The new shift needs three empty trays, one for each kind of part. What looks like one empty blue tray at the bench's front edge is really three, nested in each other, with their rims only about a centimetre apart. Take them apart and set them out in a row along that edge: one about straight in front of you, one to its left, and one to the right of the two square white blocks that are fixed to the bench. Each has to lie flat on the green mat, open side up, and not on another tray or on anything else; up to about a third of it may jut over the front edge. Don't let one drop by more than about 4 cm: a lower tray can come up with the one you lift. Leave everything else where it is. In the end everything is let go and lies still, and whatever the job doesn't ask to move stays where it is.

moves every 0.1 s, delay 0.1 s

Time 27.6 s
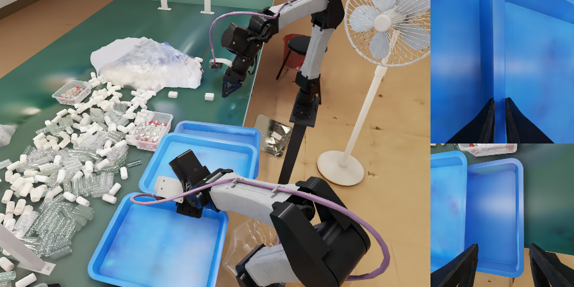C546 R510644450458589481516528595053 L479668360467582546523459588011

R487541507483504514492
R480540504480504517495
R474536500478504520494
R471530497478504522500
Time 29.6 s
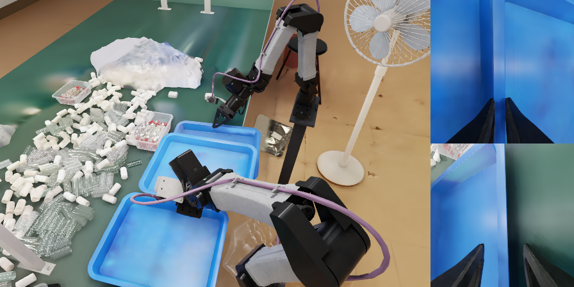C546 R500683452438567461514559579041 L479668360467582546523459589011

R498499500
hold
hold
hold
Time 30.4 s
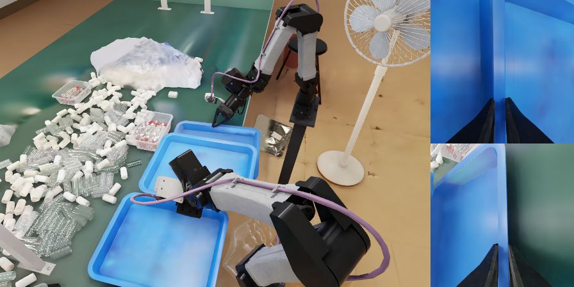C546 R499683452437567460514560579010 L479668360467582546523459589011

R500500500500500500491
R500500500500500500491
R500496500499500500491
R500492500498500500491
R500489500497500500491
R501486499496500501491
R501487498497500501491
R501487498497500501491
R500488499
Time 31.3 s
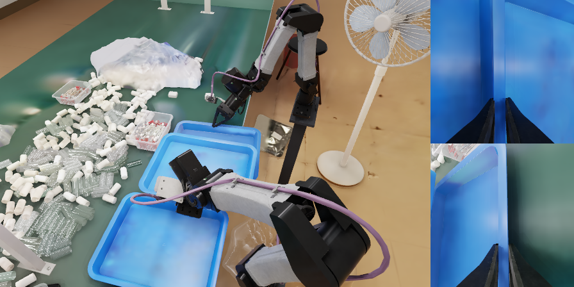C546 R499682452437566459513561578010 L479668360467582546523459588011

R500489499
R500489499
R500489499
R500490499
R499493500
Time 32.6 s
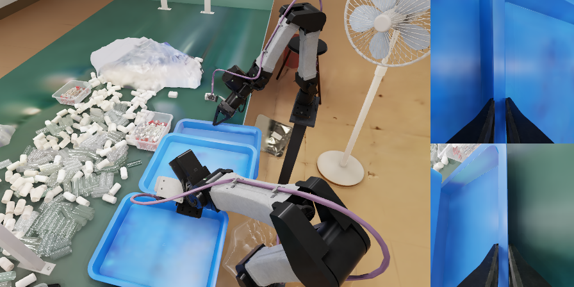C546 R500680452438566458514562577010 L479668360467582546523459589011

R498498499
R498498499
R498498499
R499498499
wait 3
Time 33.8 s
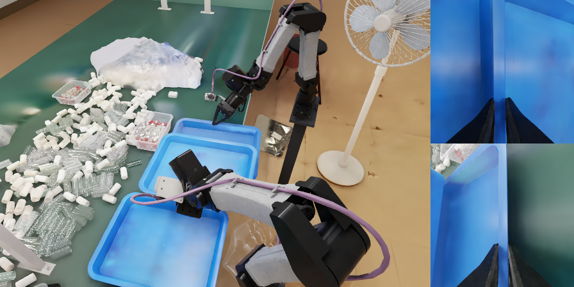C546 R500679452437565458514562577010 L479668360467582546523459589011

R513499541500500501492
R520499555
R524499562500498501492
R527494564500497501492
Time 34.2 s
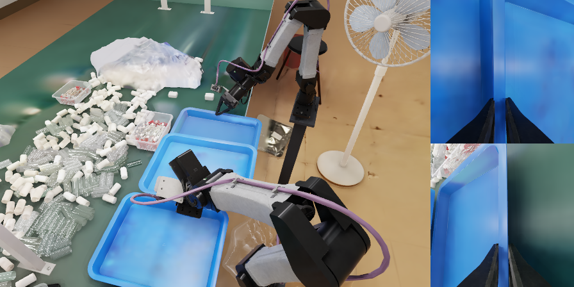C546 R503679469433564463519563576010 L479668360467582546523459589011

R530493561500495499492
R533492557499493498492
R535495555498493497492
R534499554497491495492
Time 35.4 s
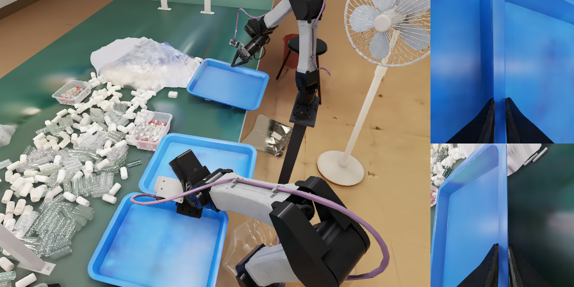C546 R522671550428565474521555581010 L479668361467582546522460589011

R530509544486492497492 L508500544
R529510540485493496492 L505497554502498502491
R527510532482494496492 L501493558504496503491
R522514519482494497492 L497495551505495504491
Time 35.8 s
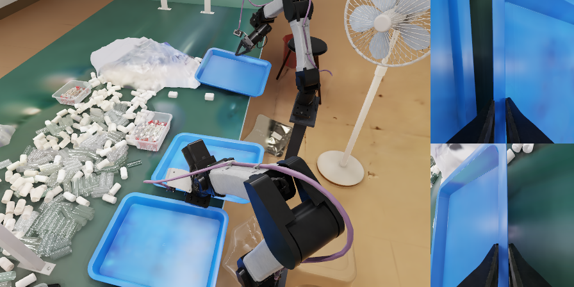C546 R529671577428565476519552583010 L485673372471585543525463589011

R518518511482494497492 L497500542505495503491
R511526496482494498492 L496508531504495503490
R506532488483495498492 L496513526504496503490
R505531481485496498492 L495511520504497503490
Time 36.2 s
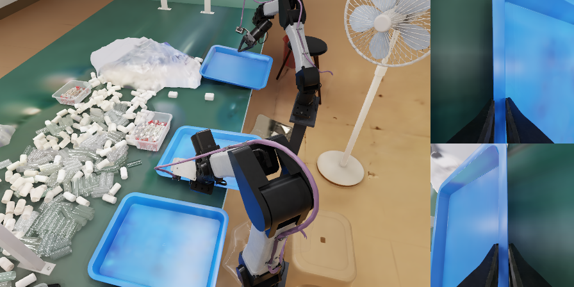C546 R532674590430565472519555581010 L487677383470585544523462590011

R504531480487495499492 L494507516504498503490
R504531480489495499492 L495506510502498503490
R504532480490495499492 L496507506501499502490
R503530478490494498492 L497505503
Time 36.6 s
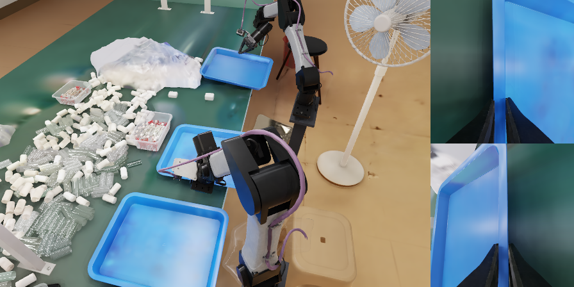C546 R533677590429564471520558579010 L486681387468583546522460589011

R503529478490494498492 L498504501
R503529478490494498492 L499503500
R503528478490494498492 L499503499
R503527478491494498492 L499503499
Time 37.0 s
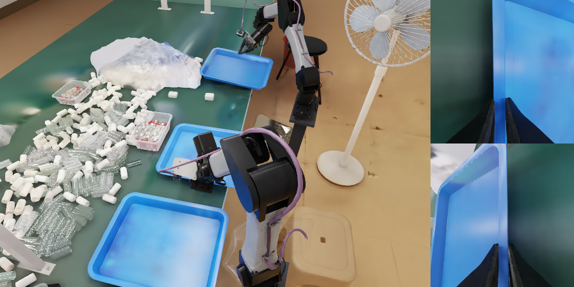C546 R533677590429564470520559578010 L485681388468582546522459588011

R503526478491494498492 L499503499
R503524479492494498492 L499503499
R504518482494495498491 L499503499
R503509486496495498491 L499503499
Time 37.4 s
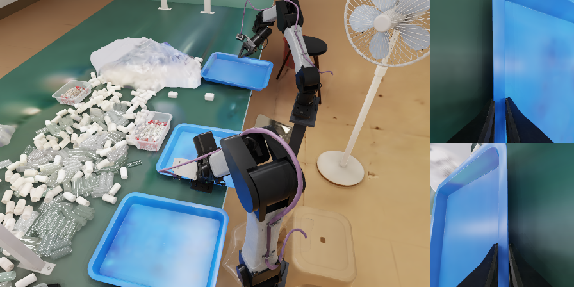C546 R533682588429562467519563576010 L485681388468582546522459588011

R504506489497496497491 L499503499
R505506490497497497491 L499503499
R505506491497498497491 L499503499
R505506492497499497491 L499503499
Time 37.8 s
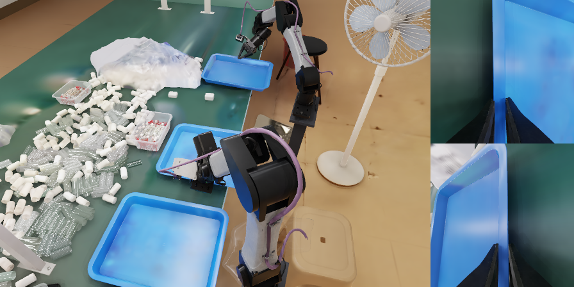C546 R532682587429561465516563576010 L485681388468582546522459588011

R505506494497500497491 L499503499
R505506494497500497491 L499503499
R505506494497500497491 L499503499
R503504497498500498527 L500502499499499500526
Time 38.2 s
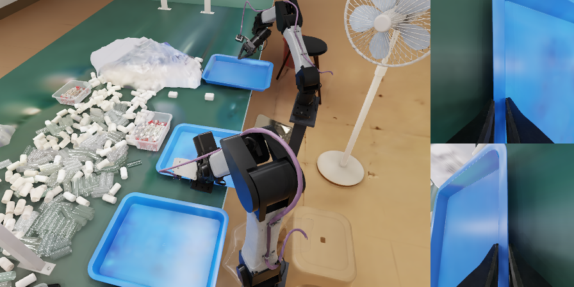C546 R532682586429561464516563576010 L485681388468582546522459588011

R501502499499500499527 L500501500500500500526
R505495501498501499521 L502497496499500500520
R508484505497503500500 L505492491
R514468504498504499500 L510480486
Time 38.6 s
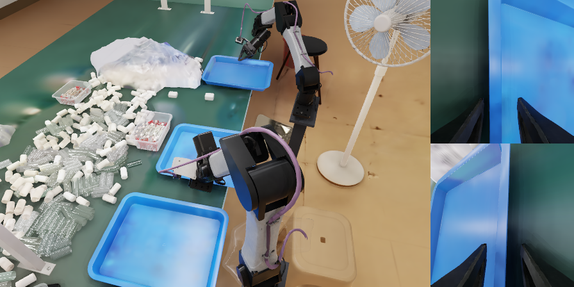C546 R533685585432563463513561578036 L485681389467581548522457588035

R518455502500505499500 L514467482497500499500
R517437491503506497500 L517450484497500500500
R514418483507506496500 L518441486496500499500
R507411482510506497500 L518436490495500499500
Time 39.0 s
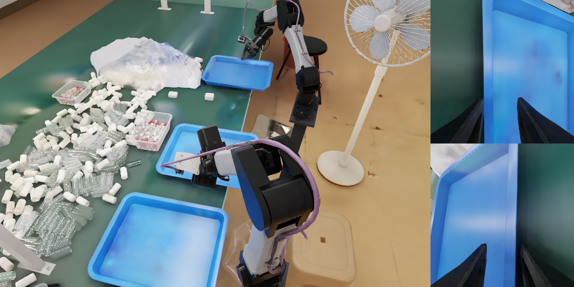C546 R538680583435565462514560579036 L488670388467580550522455586035

R503416485510507498500 L517437489494500499500
R500438487505507498500 L516450484492499499500
R500457488500507498500 L514462481490499498500
R501473492497507499500 L511476479490499498500
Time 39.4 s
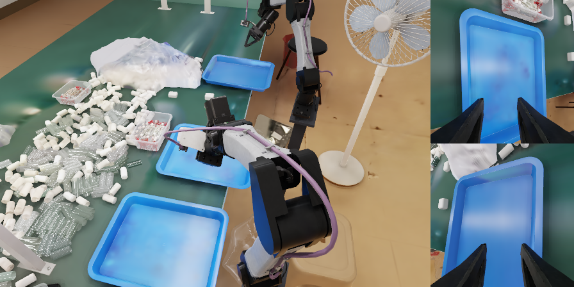C546 R539660579436572472515547587036 L492650391467578553523453585035

R502479495496507499500 L508482480491499499500
R501478497496507500500 L506490482493499500500
R500476498497507501500 L505492484495500500500
R499476499498508501500 L503492487496500500500
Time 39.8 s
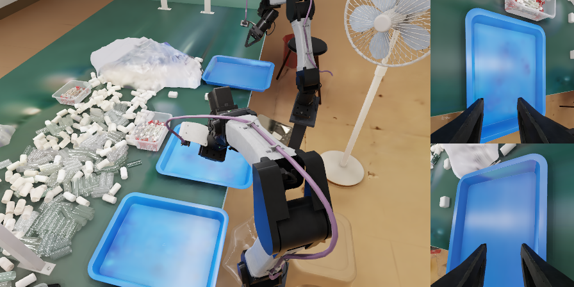C546 R540660577438573470515548586036 L494646389468581548522457588035

R499476500498508502500 L502491488
R499477500499507502500 L502490490
R499483500499505502500 L502489490
R498491500498504502500 L501490492
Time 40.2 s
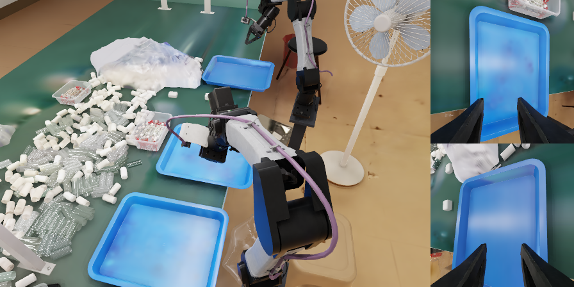C546 R540656577437573473519548586036 L495646388468583546521459588035

R499498500497502501500 L501494494
L501499496
L501502498
R499501501 L501502499
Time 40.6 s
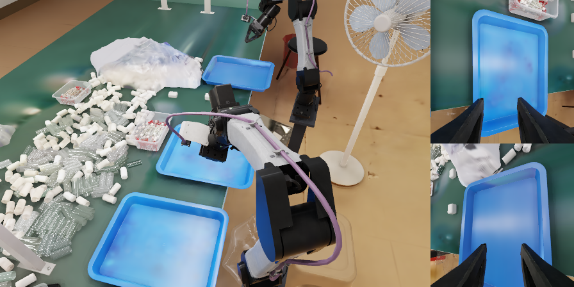C546 R539654577436572473521550584036 L495644386467583546521459589035

R499502502
R499502502
R500502502
R500503501
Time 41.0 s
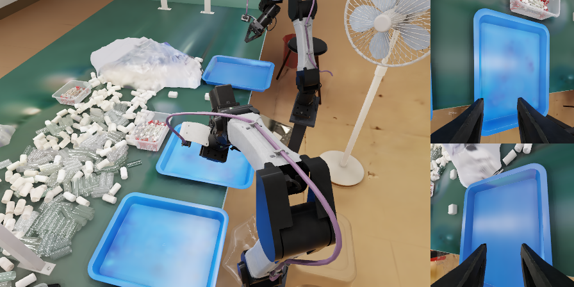C546 R539654577436572473521550584036 L495644386468583545521460589035

R500504501
R500504500
R500504500
R500504500
R500503500
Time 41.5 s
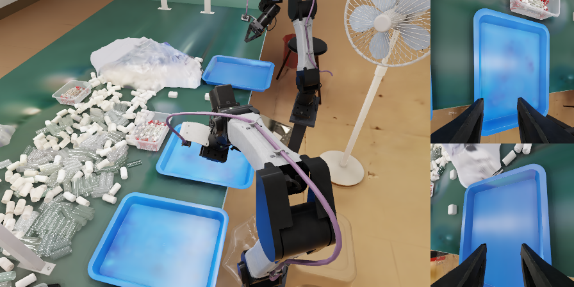C546 R539654577436572473521550584036 L495644386468583545521460589035

hold
hold
hold
hold
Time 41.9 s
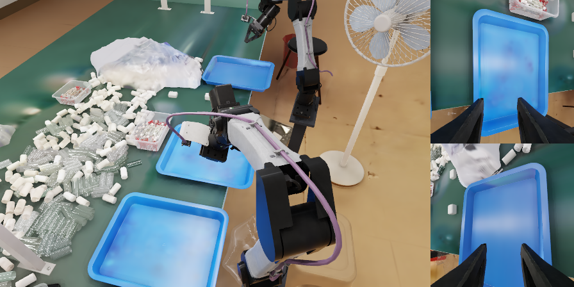C546 R539654577436572473521550584036 L495644386467583546522459589035

hold
hold
hold
hold
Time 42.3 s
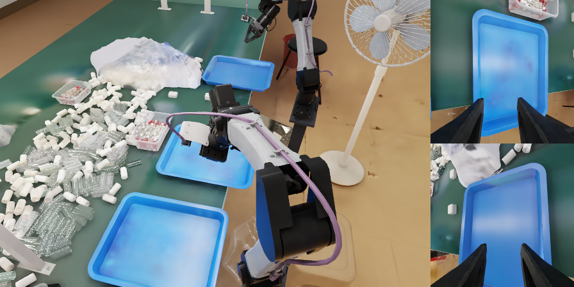C546 R539654577436572473520550584036 L495644386467583546522459589035

hold
hold
hold
hold
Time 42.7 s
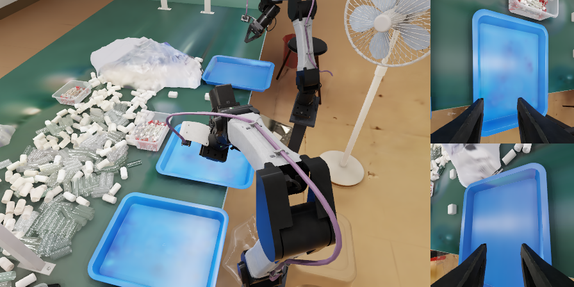C546 R539654577436572473520550584036 L495644386467583546522459589035

hold
hold
hold
hold
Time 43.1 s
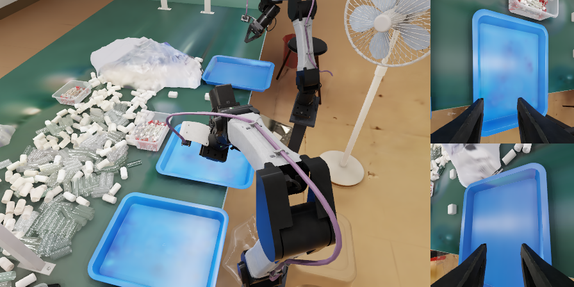C546 R539654577436572473520550584036 L495644386467583546522459589035

done
